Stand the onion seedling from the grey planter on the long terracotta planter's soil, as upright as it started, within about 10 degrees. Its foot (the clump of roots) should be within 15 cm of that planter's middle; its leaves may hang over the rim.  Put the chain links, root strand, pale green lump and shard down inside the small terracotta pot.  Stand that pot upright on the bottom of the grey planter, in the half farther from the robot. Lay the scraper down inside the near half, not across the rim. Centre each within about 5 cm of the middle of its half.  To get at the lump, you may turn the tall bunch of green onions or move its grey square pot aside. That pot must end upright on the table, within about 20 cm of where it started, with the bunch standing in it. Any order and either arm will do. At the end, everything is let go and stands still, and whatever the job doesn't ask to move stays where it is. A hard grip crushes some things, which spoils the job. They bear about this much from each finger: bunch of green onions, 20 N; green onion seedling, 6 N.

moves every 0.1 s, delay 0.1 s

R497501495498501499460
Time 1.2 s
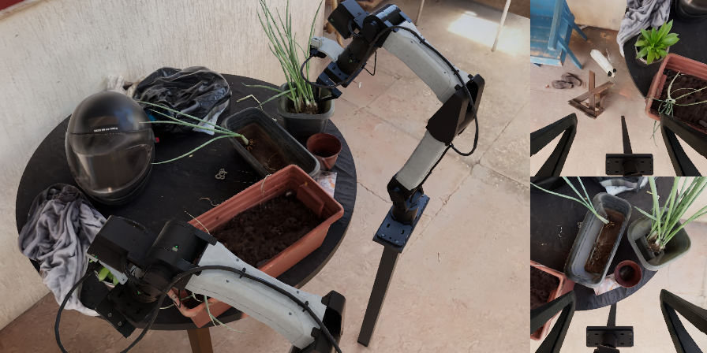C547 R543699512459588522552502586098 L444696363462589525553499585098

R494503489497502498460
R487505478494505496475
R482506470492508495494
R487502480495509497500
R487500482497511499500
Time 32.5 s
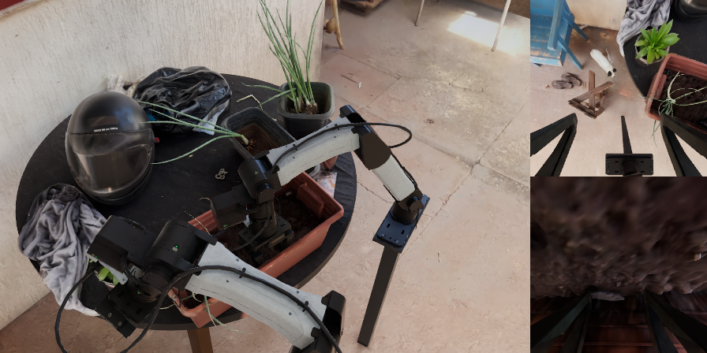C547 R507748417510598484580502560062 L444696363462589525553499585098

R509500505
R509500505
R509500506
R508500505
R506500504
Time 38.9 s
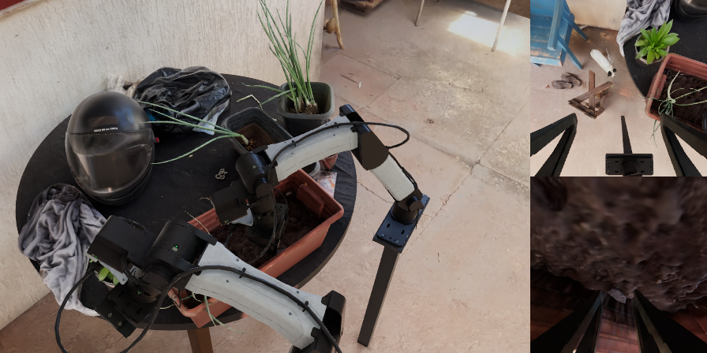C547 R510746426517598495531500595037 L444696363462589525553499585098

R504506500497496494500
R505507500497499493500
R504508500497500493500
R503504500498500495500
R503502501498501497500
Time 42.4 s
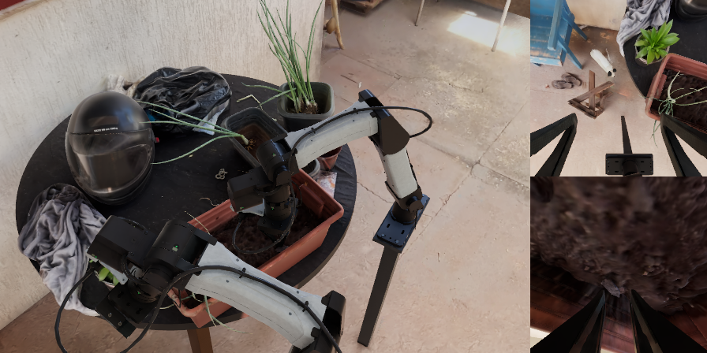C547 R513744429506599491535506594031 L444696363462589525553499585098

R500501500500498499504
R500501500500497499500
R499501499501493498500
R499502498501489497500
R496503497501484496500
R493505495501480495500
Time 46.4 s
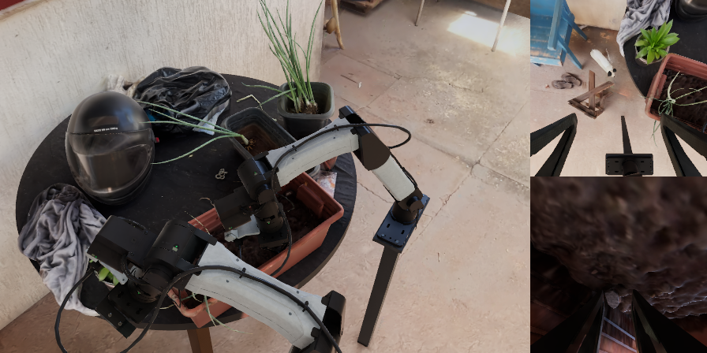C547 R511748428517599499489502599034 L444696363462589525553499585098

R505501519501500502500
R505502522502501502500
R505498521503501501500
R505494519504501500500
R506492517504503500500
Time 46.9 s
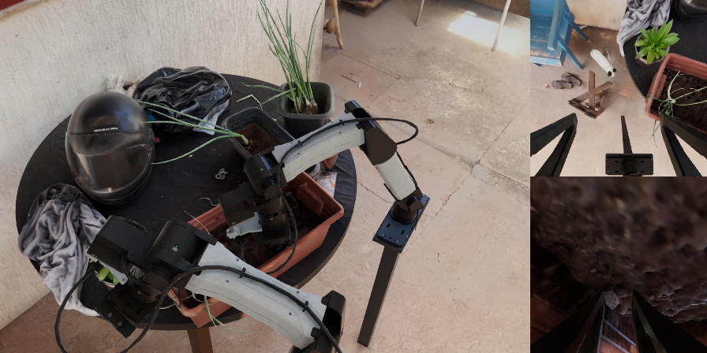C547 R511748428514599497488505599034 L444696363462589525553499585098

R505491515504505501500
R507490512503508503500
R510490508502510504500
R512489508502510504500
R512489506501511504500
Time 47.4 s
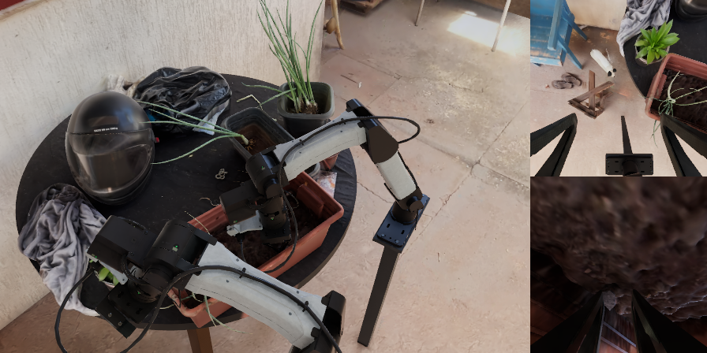C547 R512748430512599498494503600034 L444696363462589525553499585098

R512488504501511505500
R511488504501509504500
R510488504501506503500
R508488504500504502500
R508488503500502502500
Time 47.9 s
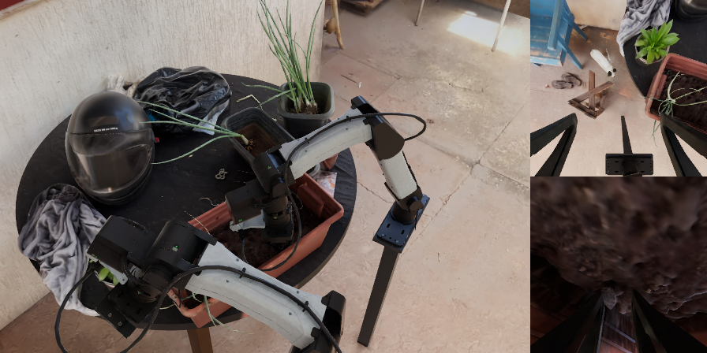C547 R513749430509600498502502600034 L444696363462589525553499585098

R508488503
R508488503
R506488502
R504490501
R502494501
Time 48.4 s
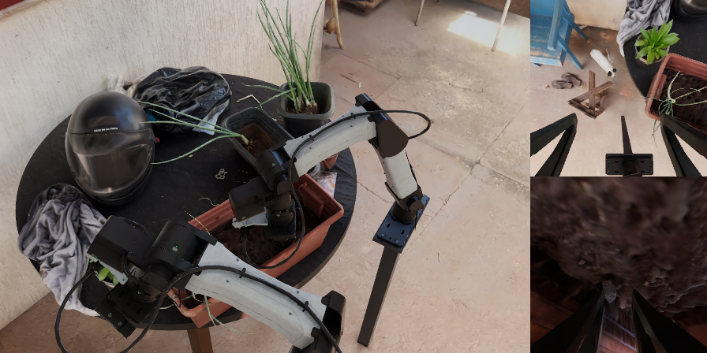C547 R514747430507600498503502600034 L444696363462589525553499585098

R501498502
hold
hold
R499500501500500498495
R499500500500500496495
R495501498499500493495
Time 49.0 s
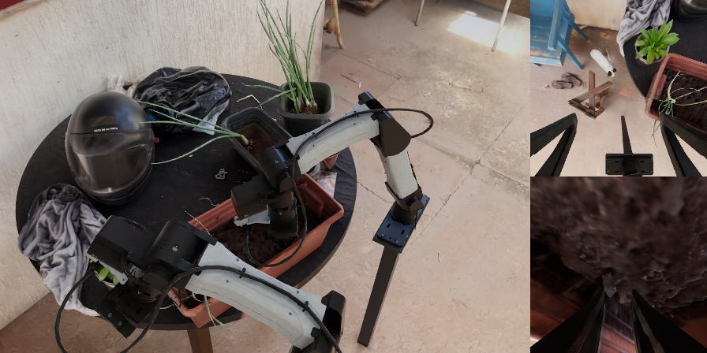C547 R516745431509600499503501600030 L444696363462589525553499585098

R490502494498499491500
R488508493498499490500
R490511495498499491500
R491512496498499494500
R492512496498499497500
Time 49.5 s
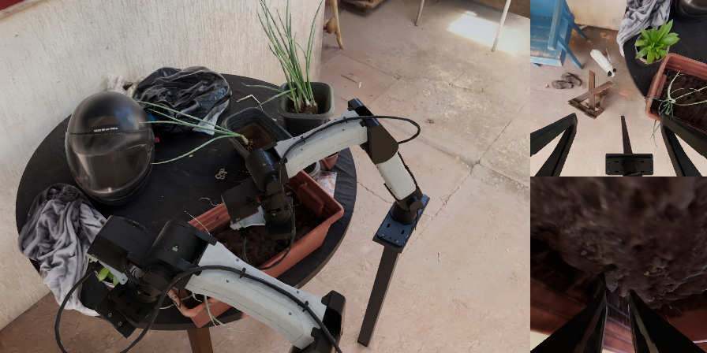C547 R515745429519598499504501600028 L444696363462589525553499585098

R493512497
R493514497
R494516498
R495517498
R497516499500499497500
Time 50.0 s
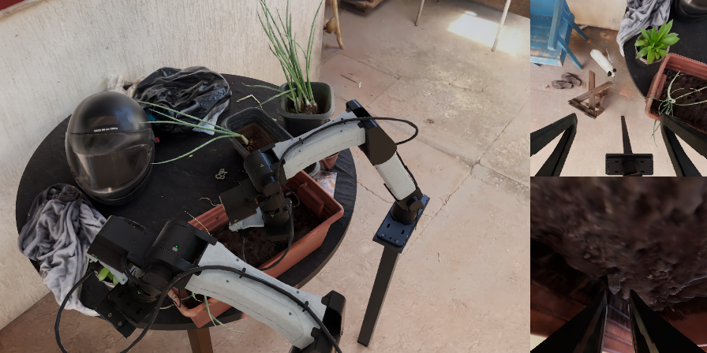C547 R515745428519598497504502600028 L444696363462589525553499585098

R498516500500499496500
R498515500500499496495
R498515500500499497495
R498515500501498497494
R499512500501499497494
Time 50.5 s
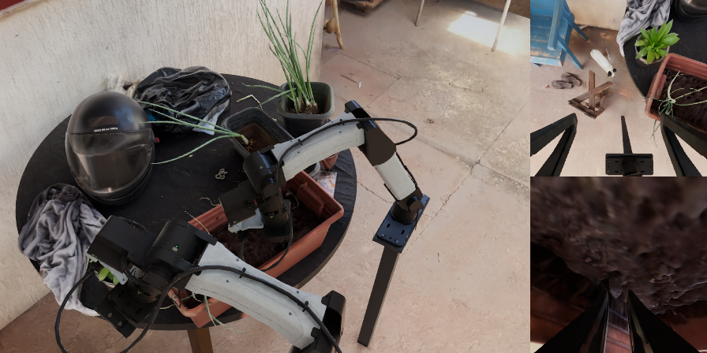C547 R514747428520598498503502600022 L444696363462589525553499585098

R499507500500499498494
R499503500500499499494
R499503500500499499494
R499503499500500500495
R500503498500500500495
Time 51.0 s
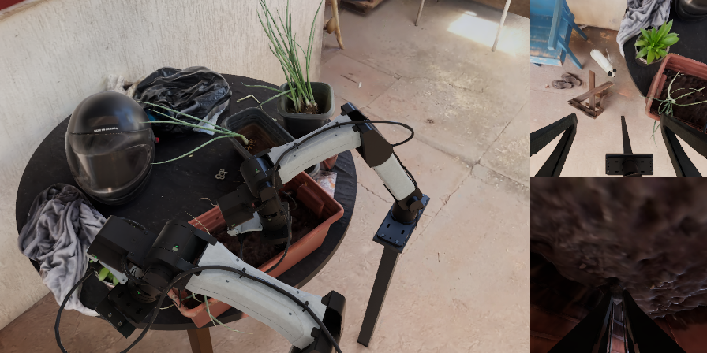C547 R514748429521598498502501600013 L444696363462589525553499585098

R500503498500500500495
R500502499500500500495
R499503499500500500507
R499503499
R499503499
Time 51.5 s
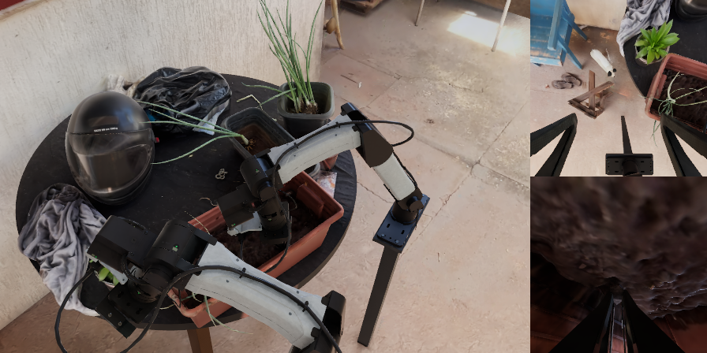C547 R514748429521598498502501600013 L444696363462589525553499585098

R500502499
R500502499
R499502500
R499503500
R499502499
R500502499
R500502499
R499502500
R499503500
R499502499
R499497500499500501500
R499492501499501503500
R499486501498501505500
R500480502497501507500
R502473507498500509500
R504466512499499511500
R509455523502498514500
R512447531505496518500
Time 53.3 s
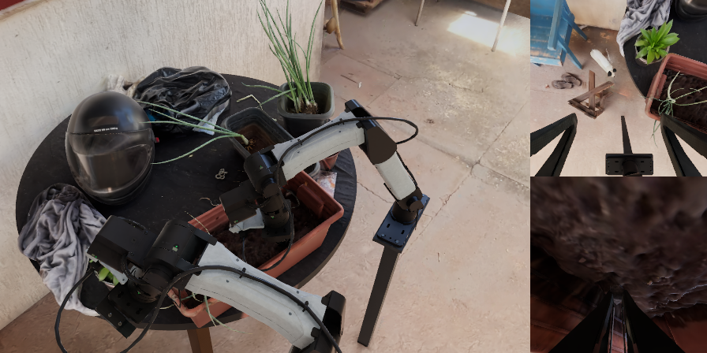C547 R516745430518598497501503600013 L444696363462589525553499585098

R516440541508494521500
R519437548510493523500
R521440556512493524500
R523445562514492525500
R523458560512494519500
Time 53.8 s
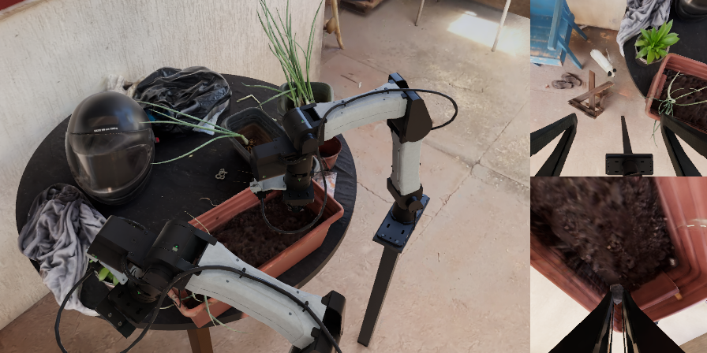C547 R523726446493600505494494600013 L444696363462589525553499585098

R521468555510495514500
R519476551509496510500
R514482535507496508500
R515485534505496508500
R517488538505497507500
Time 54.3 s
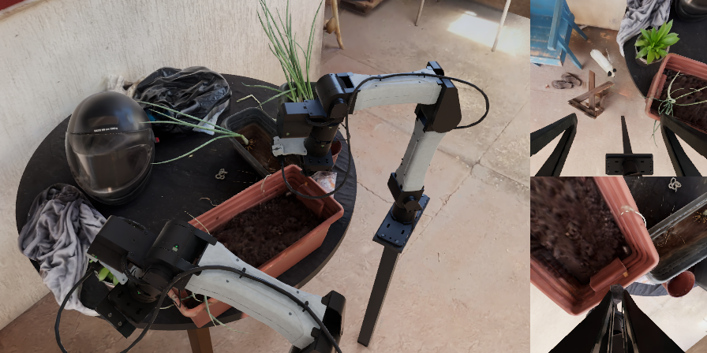C547 R528720463482598511491487599013 L444696363462589525553499585098

R522489545505498506500
R517488531504497506500
R517491530503496506500
R517496533503496506500
R521499539503497505500
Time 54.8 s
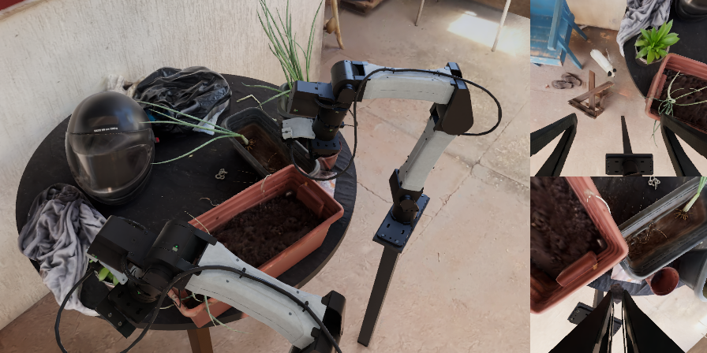C547 R533720479478596515493483598013 L444696363462589525553499585098

R517496525503496505500
R516499523503494505500
R515503527503495506500
R519506534503495506500
R515501521503495505500
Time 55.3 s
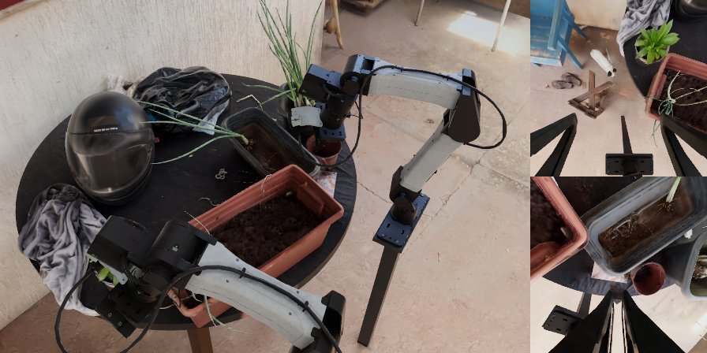C547 R538725494475595517493480598013 L444696363462589525553499585098

R513504518503493505500
R511508522504494507500
R515513528504495507500
R512507516503495505500
R510507515503494505500
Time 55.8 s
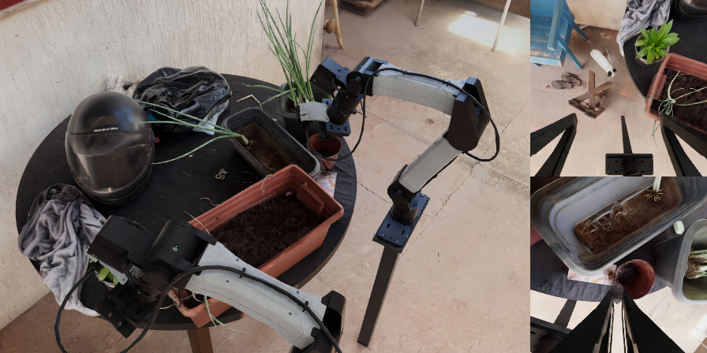C547 R542732505471594519491478597013 L444696363462589525553499585098

R508510519504494507500
R511516524504495507500
R509509513503495505500
R506507510503494505500
R503507511503495505500
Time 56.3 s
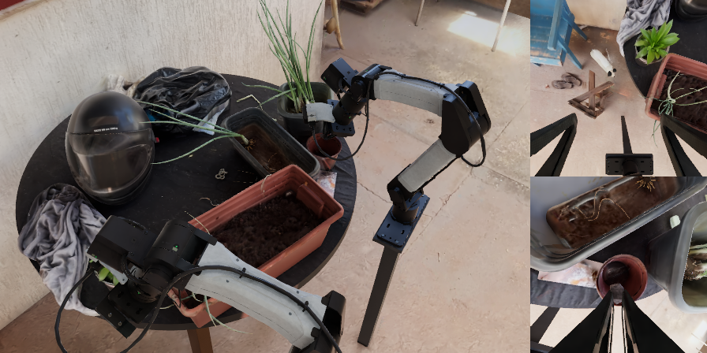C547 R544739515464591521489474596013 L444696363462589525553499585098

R505509512502496505500
R505508509501497504500
R504505505501497503500
R502503502500498502500
R501503502499499501500
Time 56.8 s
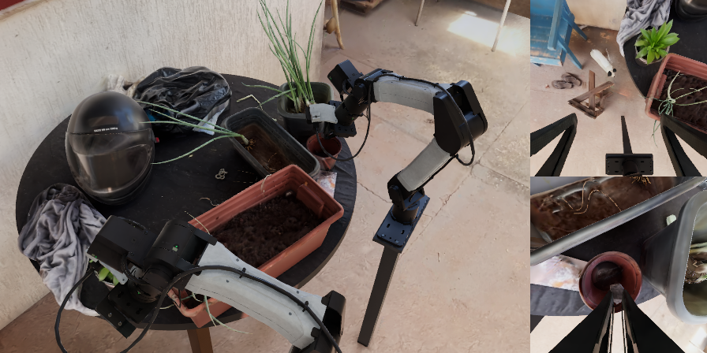C547 R545744520461590521487472595013 L444696363462589525553499585098

R501503502499500500500
R501503502499500500500
R501502502499500500500
R501501503499501500500
R501498502
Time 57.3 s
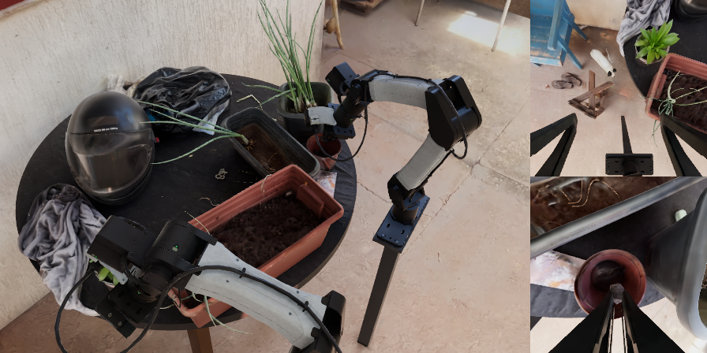C547 R546749521464592517486477596013 L444696363462589525553499585098

R500494502
R500492502502501503500
R500492502502501503500
R500492501
R500492500
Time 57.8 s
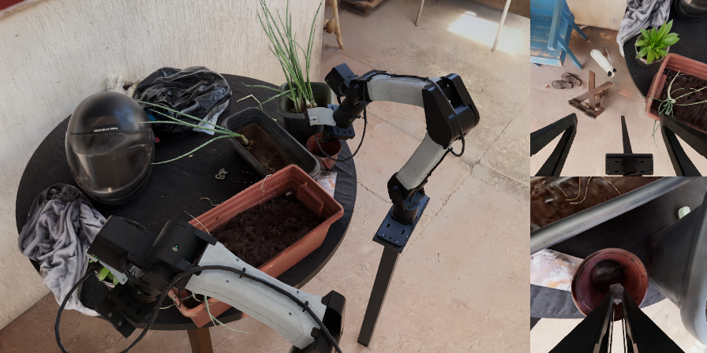C547 R546749521464592517486477596013 L444696363462589525553499585098

R500492500
R500493500
R500493500
R500496500
hold
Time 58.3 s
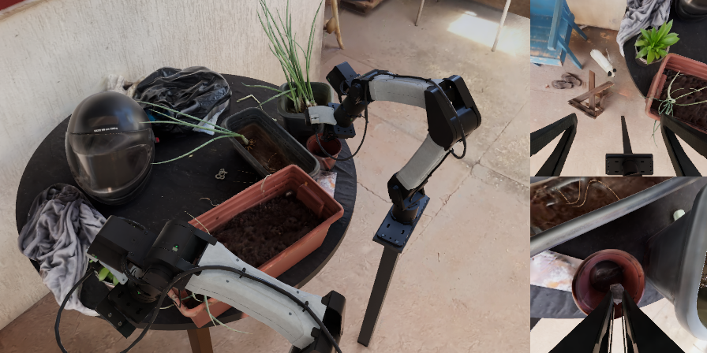C547 R545748521462591518487476596013 L444696363462589525553499585098

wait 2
R499506499498499499500
R498512499496499497500
R496523499494499495500
R494531499492498493500
R494527500493498494500
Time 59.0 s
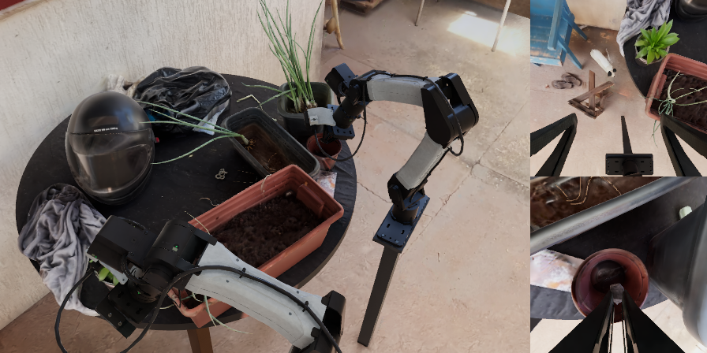C547 R545752521465593514486481597013 L444696363462589525553499585098

R493524500494498495500
R492519501496498496500
R491517501496498497500
R492513501497498497500
R492511502498498498500
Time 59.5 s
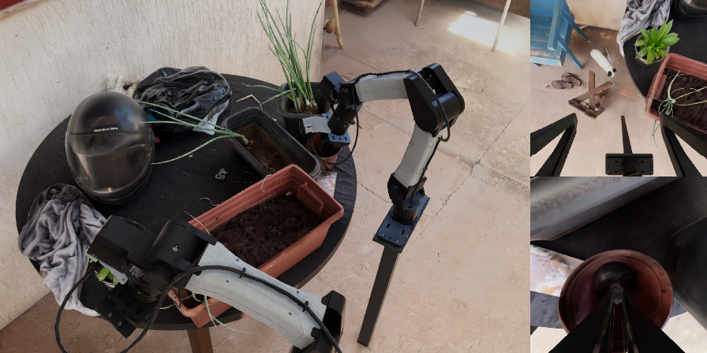C547 R545760520471595506484489598013 L444696363462589525553499585098

R491509503498498498500
R490509504
R490509504498498498500
R490507503
R491505503
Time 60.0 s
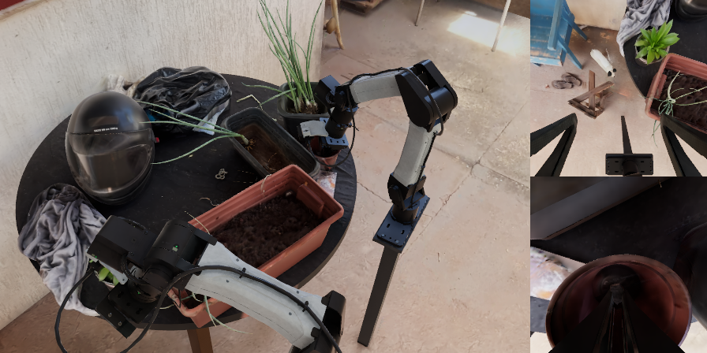C547 R544764520473596502483493598013 L444696363462589525553499585098

R492502503
R492501504501499500514
R492502504500499500510
R492501504
R493501504
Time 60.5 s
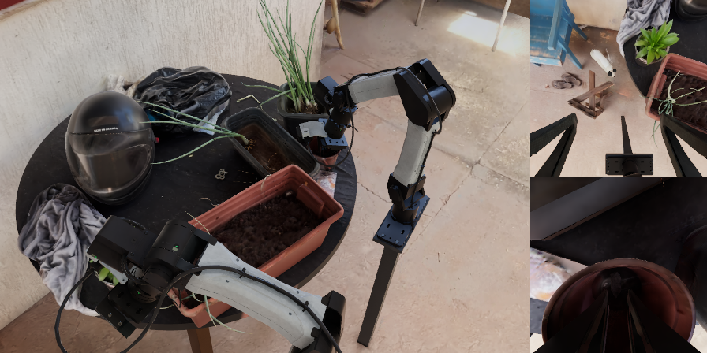C547 R543764521473596502483493598023 L444696363462589525553499585098

R494501502
R496501501
R498500501
hold
hold
